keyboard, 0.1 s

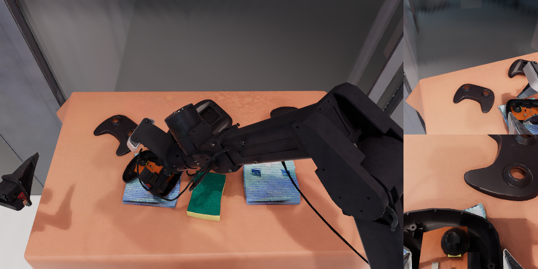R -111 614 397, -65 70 31, 42 -1 91, 69. L -311 432 297, 30 17 94, 95 0 -30, 82. Camera 649, 0 79 62, 100 0 0

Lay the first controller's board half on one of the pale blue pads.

R> r1 w1 z13
